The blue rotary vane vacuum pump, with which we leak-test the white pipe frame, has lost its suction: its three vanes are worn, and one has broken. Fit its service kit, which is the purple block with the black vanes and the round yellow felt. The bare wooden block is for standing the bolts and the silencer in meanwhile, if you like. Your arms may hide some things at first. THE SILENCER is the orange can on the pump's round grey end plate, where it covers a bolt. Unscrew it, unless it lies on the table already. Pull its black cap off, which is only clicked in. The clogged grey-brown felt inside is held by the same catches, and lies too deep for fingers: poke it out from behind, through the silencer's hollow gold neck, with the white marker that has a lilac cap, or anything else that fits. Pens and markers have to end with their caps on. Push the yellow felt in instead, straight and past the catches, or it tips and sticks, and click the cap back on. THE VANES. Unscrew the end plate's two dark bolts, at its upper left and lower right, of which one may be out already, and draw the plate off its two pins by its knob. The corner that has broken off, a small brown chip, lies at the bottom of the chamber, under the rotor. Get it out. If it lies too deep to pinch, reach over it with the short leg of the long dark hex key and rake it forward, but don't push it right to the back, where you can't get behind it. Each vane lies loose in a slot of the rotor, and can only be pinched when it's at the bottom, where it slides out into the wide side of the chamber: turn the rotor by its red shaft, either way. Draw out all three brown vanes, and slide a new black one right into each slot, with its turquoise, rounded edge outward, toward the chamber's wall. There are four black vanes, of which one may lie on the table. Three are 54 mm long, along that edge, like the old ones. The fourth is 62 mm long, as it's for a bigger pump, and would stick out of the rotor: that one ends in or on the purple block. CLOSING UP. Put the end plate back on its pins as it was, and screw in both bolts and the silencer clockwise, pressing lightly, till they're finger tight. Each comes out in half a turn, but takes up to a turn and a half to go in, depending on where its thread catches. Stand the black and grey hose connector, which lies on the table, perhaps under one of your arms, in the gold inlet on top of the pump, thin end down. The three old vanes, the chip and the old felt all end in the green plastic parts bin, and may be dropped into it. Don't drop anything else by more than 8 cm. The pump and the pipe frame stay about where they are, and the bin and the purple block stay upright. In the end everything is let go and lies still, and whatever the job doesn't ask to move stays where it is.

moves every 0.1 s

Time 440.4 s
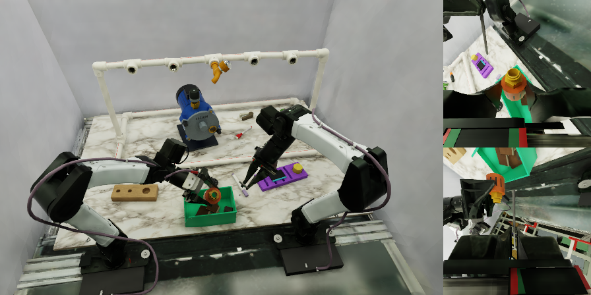C544 R517667381445580475579541455005 L493688386589537472458537417052

R538526507507498487496
R539528505507497486496
R541529505506497486496
R546531508508498485496
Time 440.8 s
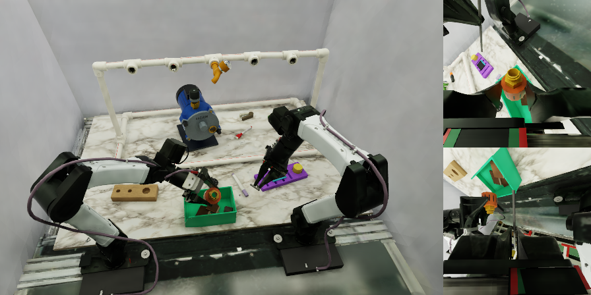C544 R529673387454588487583537458005 L493688386589537472458537417052

R539527505506498487496
R538526504506496486496
R540527506506497486496
R545530509507498485496
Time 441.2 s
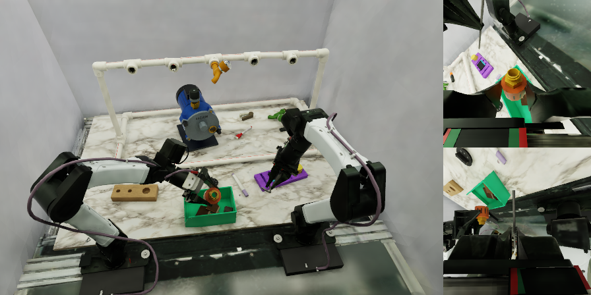C544 R540678390464593496586531459005 L493688386589537472458537417052

R538526506506498487496
R538526506506496487496
R539527510508496487496
R544530514509498486496
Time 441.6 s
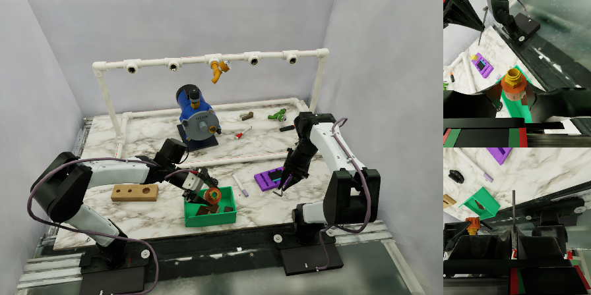C544 R550683393475597504588524459005 L493688386589537472458537417052

R536526511508497488496
R536525513509496487496
R538525514509496487496
R544528516510498486496
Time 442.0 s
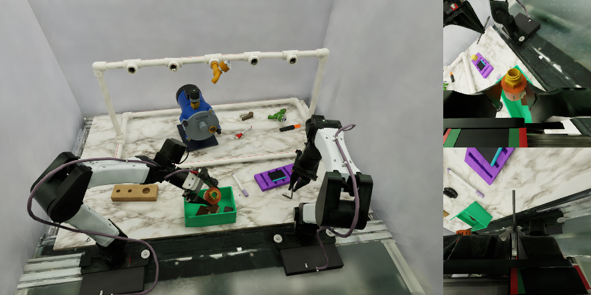C544 R561689397485598513590519460005 L493688386589537472458537417052

R537525514508498488496
R537524515509497487496
R539525516510497486496
R545527518511498485496
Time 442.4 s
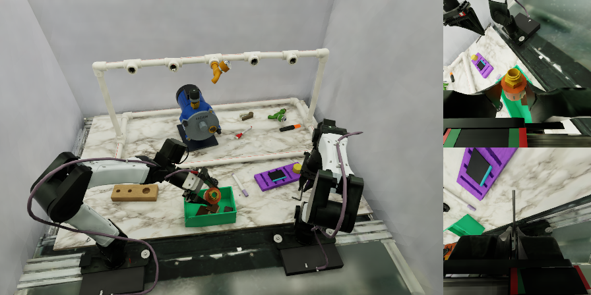C544 R569693400494598521591514461005 L493688386589537472458537417052

R538523515509498487496
R538523517510497487496
R539525519510497486496
R543529519511499486496
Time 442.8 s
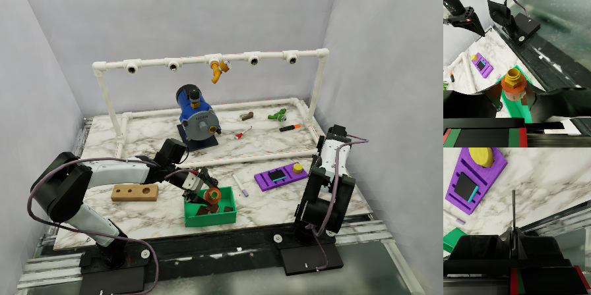C544 R581700404505595530592507461005 L493688386589537472458537417052

R535523517509498488496
R529526515508498490496
R521529513506497492496
R517534509504498493496
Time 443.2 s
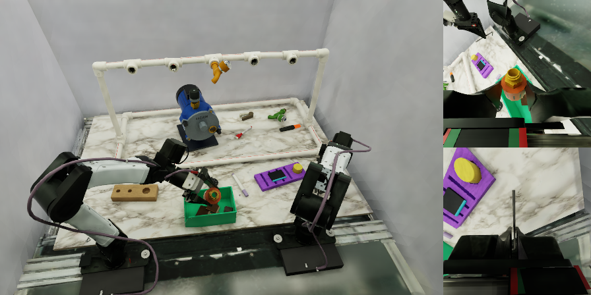C544 R588705407513592537592503461005 L493688386589537472458537417052

R514530507503499495496
R511524507503499495496
R510520506503500496496
R507520504502499497496
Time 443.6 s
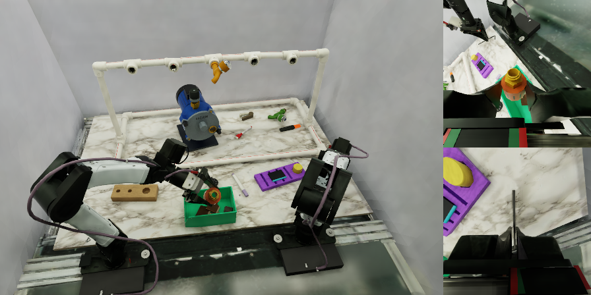C544 R590712408515591539592501462005 L493688386589537472458537417052

R505519502
R504519500
R503518500
R503518499
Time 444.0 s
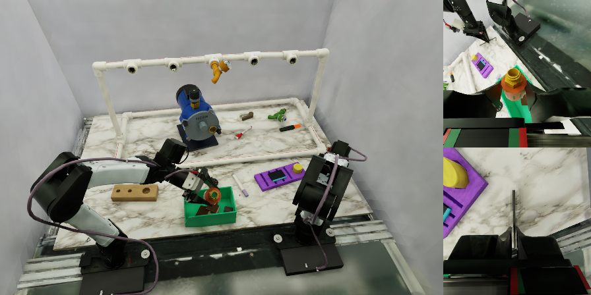C544 R591715409516591540593500462005 L493688386589537472458537417052

R503517499
R503514499
R502511499
R502509498
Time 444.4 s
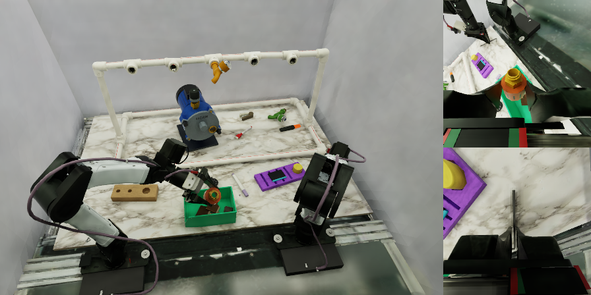C544 R591717409516590540593500463005 L493688386589537472458537417052

R501510497
R501510496
R501510496
R501508497
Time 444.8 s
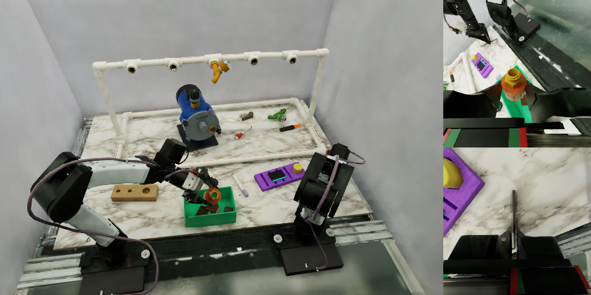C544 R591718409516590540593500462005 L493688386589537472458537417052

R501505499
hold
hold
hold
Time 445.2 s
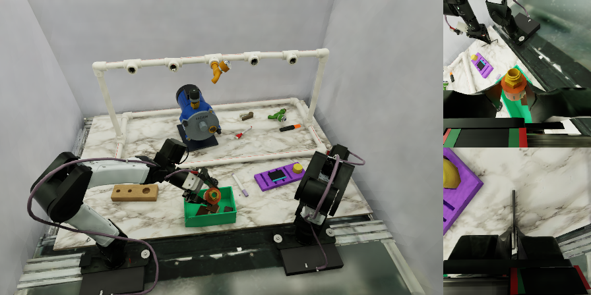C544 R591719409516590540593500463005 L493688386589537472458537417052

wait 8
R499502498
R499505498
R499505498
R499504499
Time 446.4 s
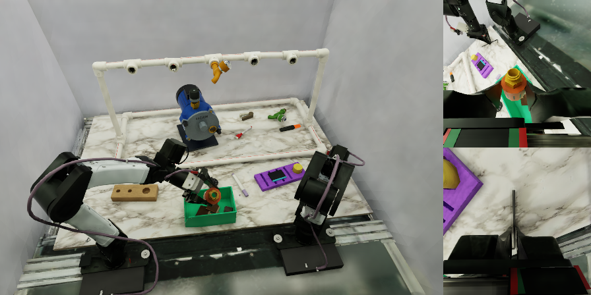C544 R591720409517590540593500463005 L493688386589537472458537417052

R499503498499501501516
R498503498498501501516
R498503498498500501514
R500503497
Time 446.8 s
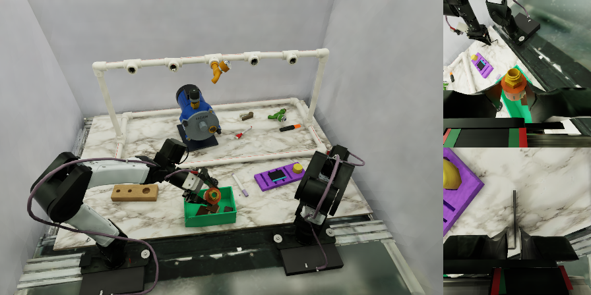C544 R591720409516590541593501463019 L493688386589537472458537417052

R500503497
R500503497
R500503497
R499486497
R499470497
R497454503496506502537
R495441514497510503537
R490452522494517506526
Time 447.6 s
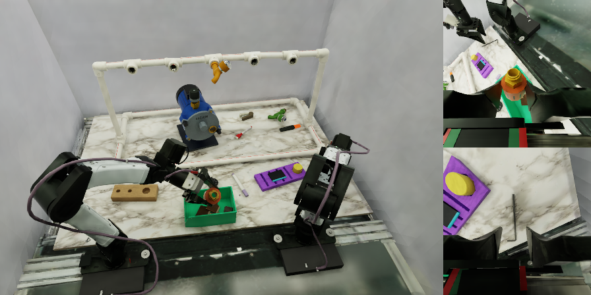C544 R592710411518590539592499460054 L493688386589537472458537417052

R483469521490521510500
R481485518487526513500
R483487519487529512500
R485482523489530511500
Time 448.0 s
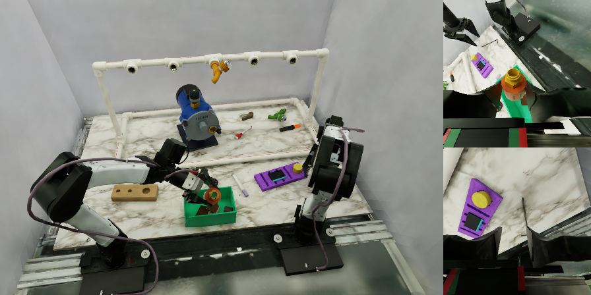C544 R588703419514595527583503445056 L493688386589537472458537417052

R486480527491530509500
R485480526490530509500
R483481524489529510500
R483481523489529510500
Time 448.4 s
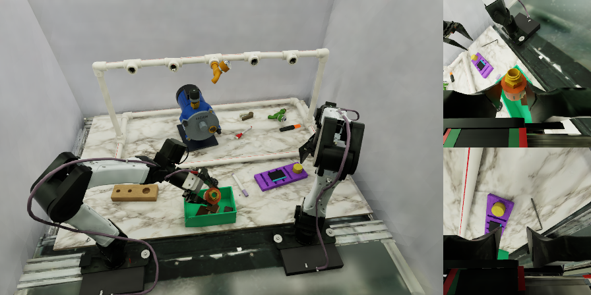C544 R584698431510599514564505423056 L493688386589537472458537417052

R482481522489529510500
R481490520489527510500
R480498517489525510500
R483503509491519508500
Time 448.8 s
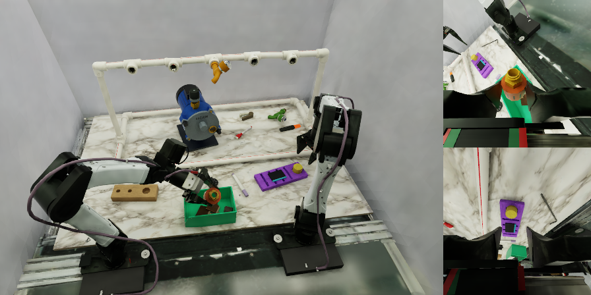C544 R581697439505600505544502410056 L493688386589537472458537417052

R486506502493512506500
R490505499497507504500
R492505500498504503500
R493508499498502502500
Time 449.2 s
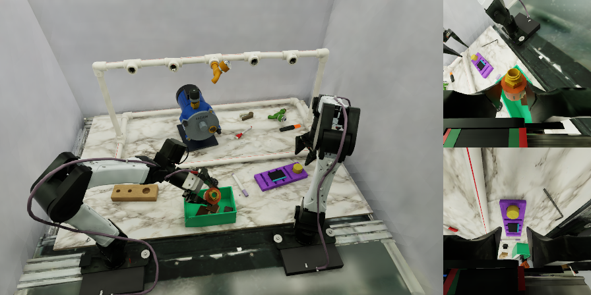C544 R580699440502600501537501407056 L493688386589537472458537417052

R493511497498502502500
R493511497498501502500
R493510498
R494509500
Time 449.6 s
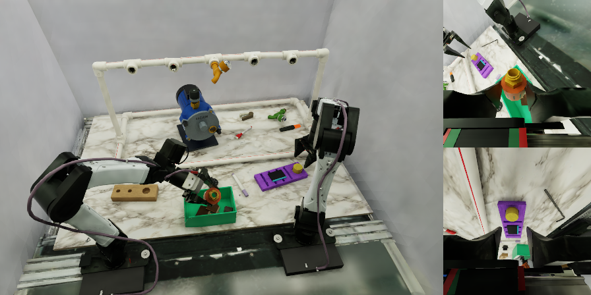C544 R580703439501600501536500407056 L493688386589537472458537417052

R494508500
R494505499
R494503499
R494501498
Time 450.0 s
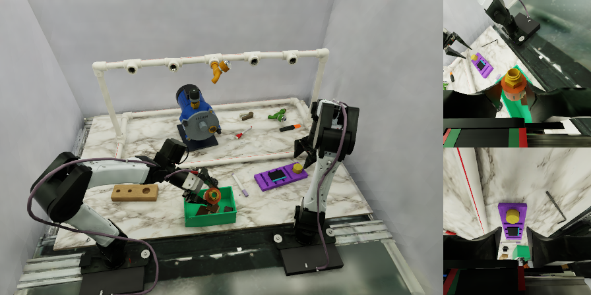C544 R580704440501600501536500407056 L493688386589537472458537417052

R494501497
R494501497
R494501497
R495500497
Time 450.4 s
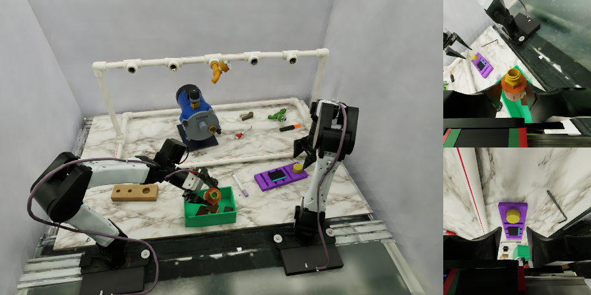C544 R579704440501600501536500407056 L493688386589537472458537417052

R497500497
R499500498
hold
hold
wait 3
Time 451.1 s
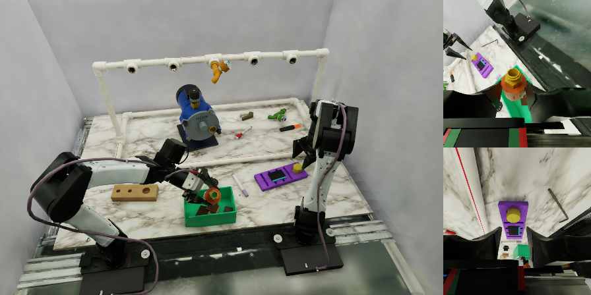C544 R578705440500600500536500407056 L493688386589537472458537417052

hold
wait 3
R499507500
R498513500500501501500
R497518500
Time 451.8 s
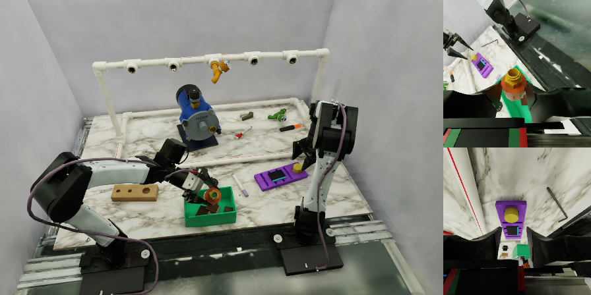C544 R578705439500600499536499407056 L493688386589537472458537417052

R498515502
R499513506
R500510507503501499500
R500511507503501499500
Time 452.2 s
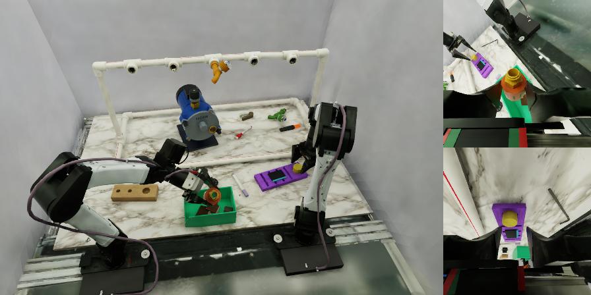C544 R578710438499600497535497406056 L493688386589537472458537417052

R500512506
R500512506
R500512505
R500510505
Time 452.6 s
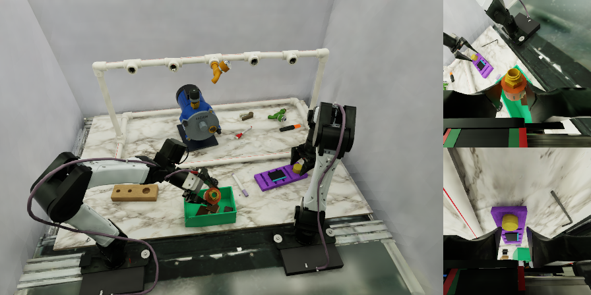C544 R577713438499600497534497406056 L493688386589537472458537417052

R500507505
R500504506
R500502506
R500502505
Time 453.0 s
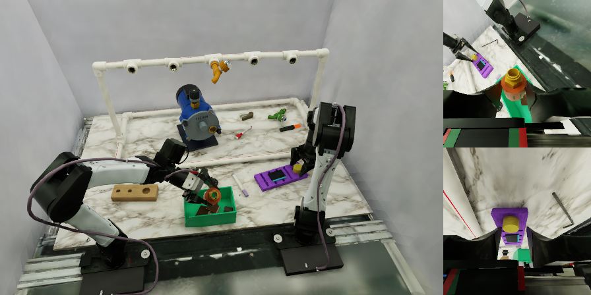C544 R577714438499600497534498406056 L493688386589537472458537417052

R500502504
R500502502
hold
hold
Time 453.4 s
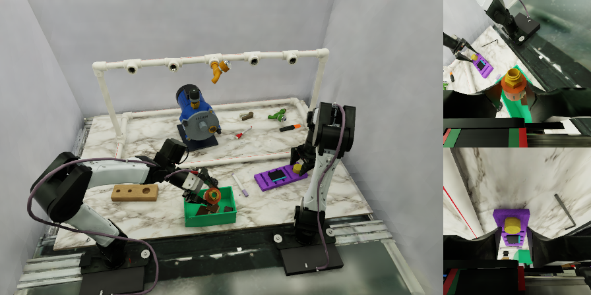C544 R577714439500600499534499406056 L493688386589537472458537417052

hold
hold
R500500500500499501460
R500500500500500501460
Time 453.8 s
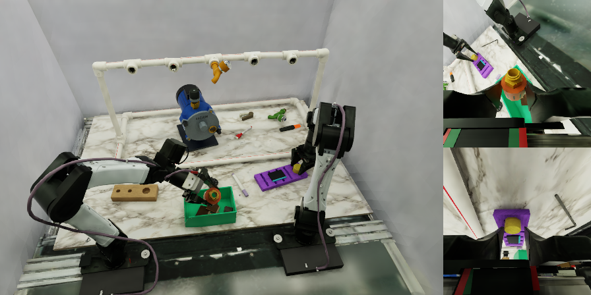C544 R577714439499600499534500406041 L493688386589537472458537417052

R500500500500500500460
R501500499499499500464
R500499498499499500464
R500499498499500500464
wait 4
L496499505495497500490
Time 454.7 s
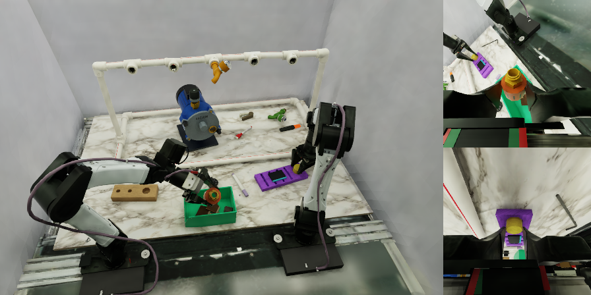C544 R577714439499600500534500406037 L493688386589537472458537417052

L492498510490495501490
L488496516484492501490
L484495520479490501490
L484495520475489501490
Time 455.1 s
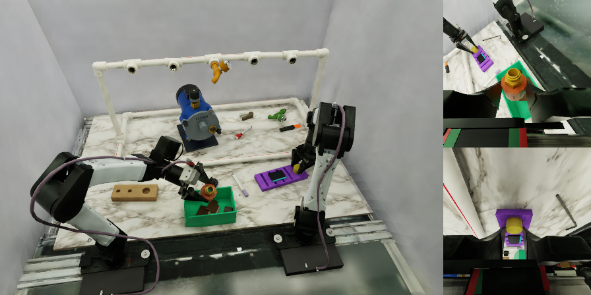C544 R577714439499600500534500406037 L489688391591534476466526410052

L485494521473489501490
L486493520473490501490
L486492521473490500490
L485493520473490500490
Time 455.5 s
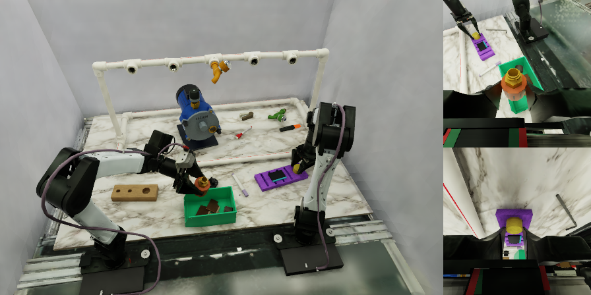C544 R577714439499600500534500406037 L483687398593530481479504402052

L484494519472490500490
R501485500 L485494519472490500490
R501470500 L485494519473490500490
R501468502 L490495513478493500490
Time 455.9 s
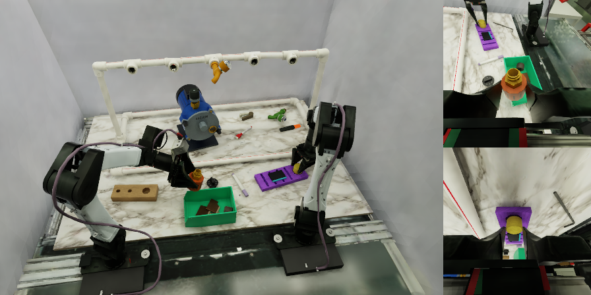C544 R577711439499600498534498406037 L478686405595527486491481402052

R495460501504499499490 L490495512480494500490
R488456497506498499490 L491495512480494500490
R485452496508497499490 L490495514481494499490
R474461498513496499490 L489496514481493499490
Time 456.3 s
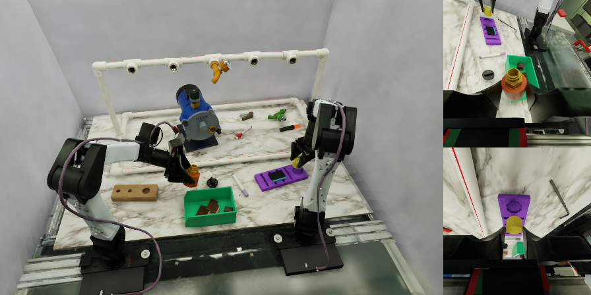C544 R574702438499600500537500407037 L475686409596526489499466406052

R465476497516496500490 L490497513481493499490
R456489493517496501490 L490496514481493499490
R465496495514498501490 L493496511485495499490
R467496503517499502490 L492496512485495499490
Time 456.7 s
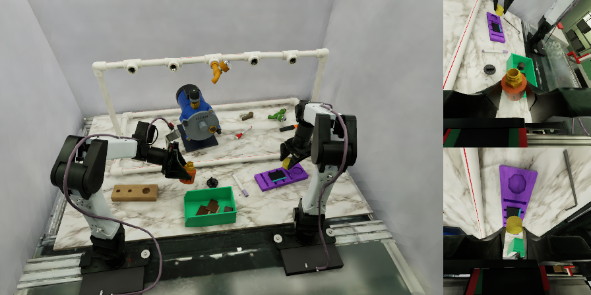C544 R563699433499600507544507411037 L472686412597525493505454411052

R465495507520499502490 L492496512484495499490
R458496504522498502490 L490497515482494499490
R465493506520499502490 L492497512485495499490
R467492509521500502490 L492498510485495499490
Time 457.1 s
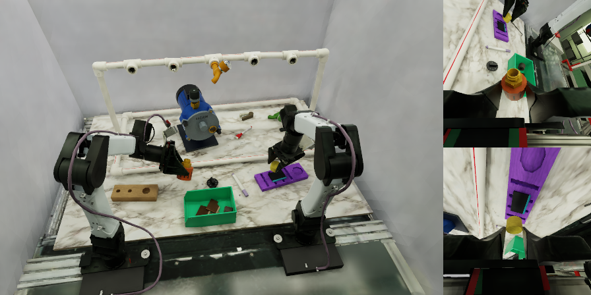C544 R551699430497598519550518415037 L469687416597525496511444418052

R467493510521501502490 L491497511484495499490
R461495506522500501490 L489497514483494499490
R466493507519501502490 L491497513485495499490
R467490510521502503490 L491498511485495499490
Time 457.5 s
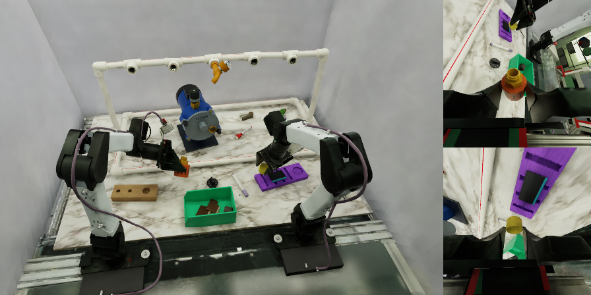C544 R539699427496594533555530422037 L466687420597525500517434427052

R466490510521503503490 L492498511484495498490
R460491507523502503490 L490499514483493498490
R466490508520502504490 L491499512485494498490
R468488511521503505490 L491498512485494499490
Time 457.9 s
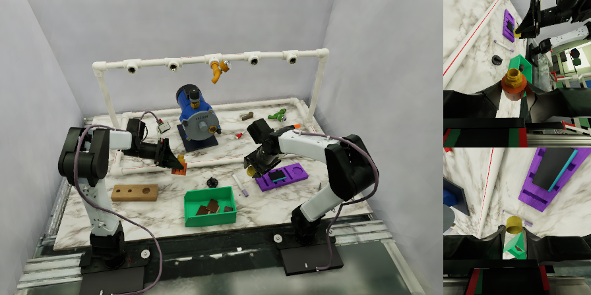C544 R527700425494590544559539429037 L463688422597526503522425438052

R466487511522504505490 L491497514485495499490
R459487508524502505490 L489498516483494499490
R465486508521502506490 L490500513485495499490
R467486510521504506490 L490502511484494499490
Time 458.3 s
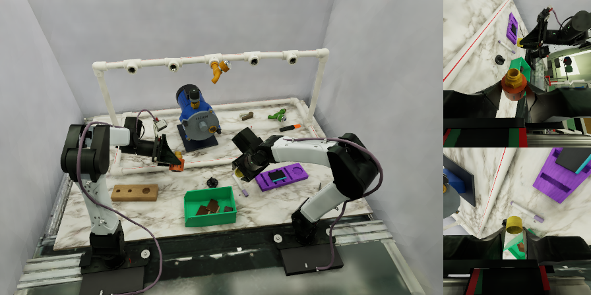C544 R516699423491582556562549438037 L460688426596526506525418448052

R465487510521505506490 L490501511484493499490
R458488506522503505490 L488501515483492499490
R465490506518502505490 L490501513486494500490
R467487509519504506490 L490502515485494500490
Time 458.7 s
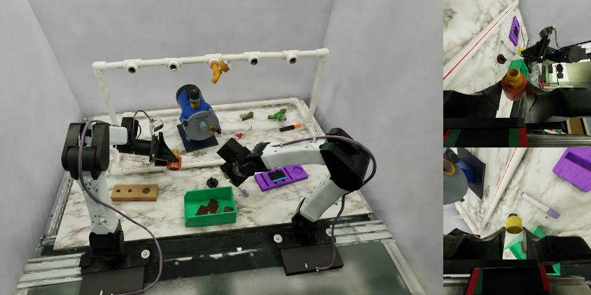C544 R505699420489574566564556448037 L457688429596527509528413460052

R463483509521504507490 L489503514484493500490
R455482506523503507490 L487504516482492501490
R460480506519502508490 L489504513485493501490
R459474510520503511490 L489505514485493501490
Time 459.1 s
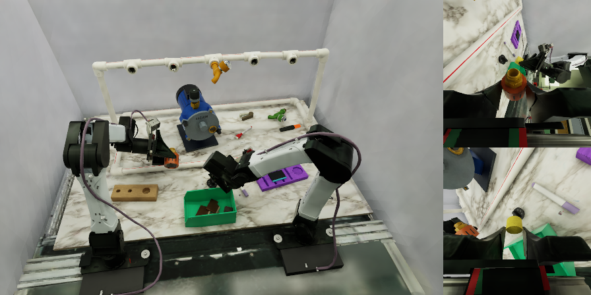C544 R495701418488565575567561458037 L455689433596527511529408472052

R456470510521503512490 L488507514484493502490
R449471506523502511490 L486508517482492502490
R457474504519502510490 L487508515485493503490
R459472505519502510490 L488508513484493503490
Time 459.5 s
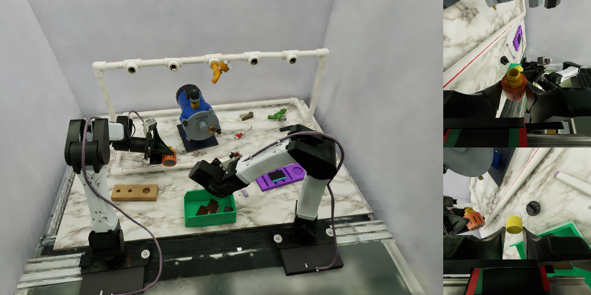C544 R483699416484554583567567470037 L452690437595528514530406485052

R459470506520503510490 L488508513483492503490
R451470503522502509490 L486509516481491503490
R459474501519501508490 L487509513484493502490
R461473501519501508490 L487509514484493502490
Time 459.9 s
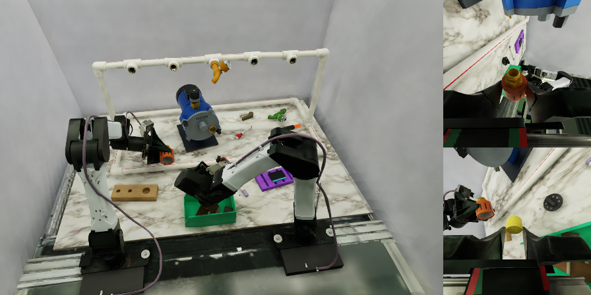C544 R472698415481542589567572480037 L449691440594531516532405497052

R461470502520502508490 L487510513483493502490
R453469500521501508490 L485510515482492503490
R461472499517501508490 L487510512485493503490
R464472503516501507490 L491508508488495503490
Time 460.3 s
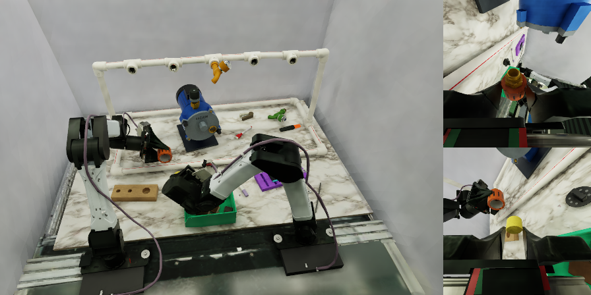C544 R461696414478529593567574493037 L446692444593533518532406510052

R467470509516502507490 L495506504492497502490
R464470511516502508490 L497505503494498502490
R472474509513502507490 L497505503495499502490
R482476513509502507490 L497505503496499502490
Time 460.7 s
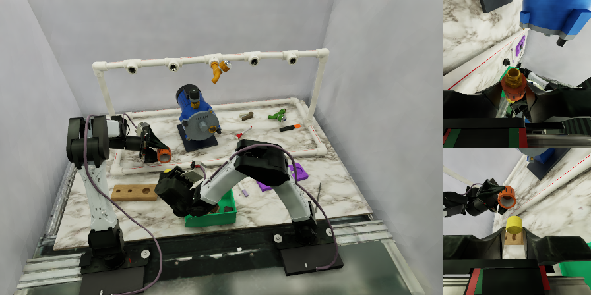C544 R451695415476517596568574504037 L445693444592535518532407515052

R489476516506503508490 L497504503497499502490
R492477518504503508490 L498503501
R494482518503502508490 L498502500
R495486518502502506490
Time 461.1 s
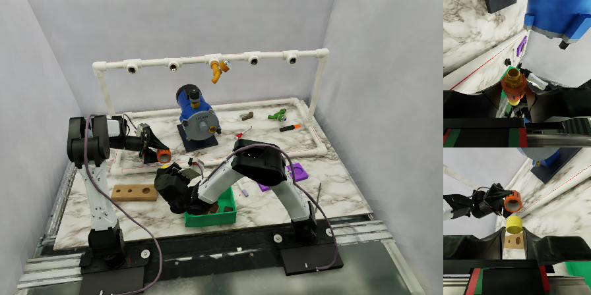C544 R449692418477514596566575505037 L445694444591537518534408518052

R494488516502501506490
R492488514502500506490
R492488513502500507490
R493487511501500507490
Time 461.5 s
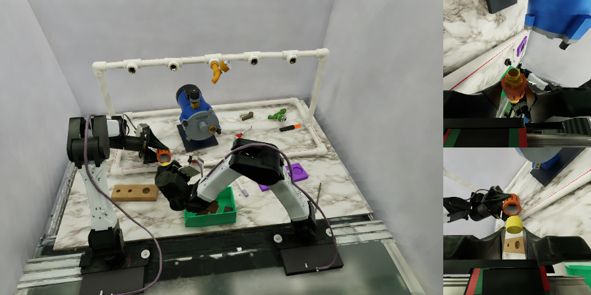C544 R449693422478513597567574505037 L444694445591537518534408518052

R493486508501500507490
R494485506501500507490
R494486505501500507490
R495487505501500506490
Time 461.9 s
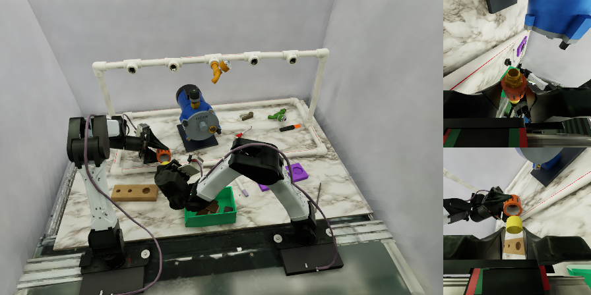C544 R448692422478513597566575505037 L444694445591537518534408518052

R495487505501500506490
R496488504501500506490
R497491503501500504490
R498495501
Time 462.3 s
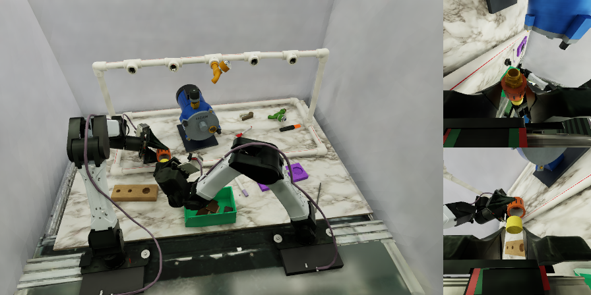C544 R447690423478511597563577506037 L444694445591537518534408518052

R499497500
hold
hold
hold
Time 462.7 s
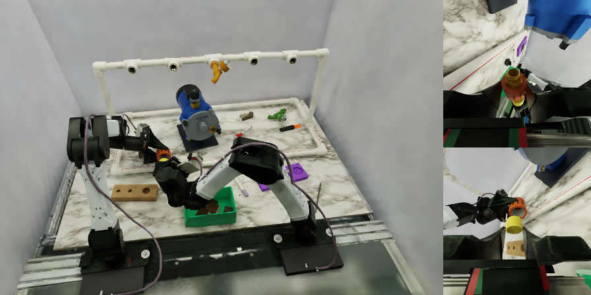C544 R447689424477511597562578506037 L444694445591537518534408518052

hold
R500504505499499499490
R500506509498498499490
R500508511497497499490
R500508510498498499490
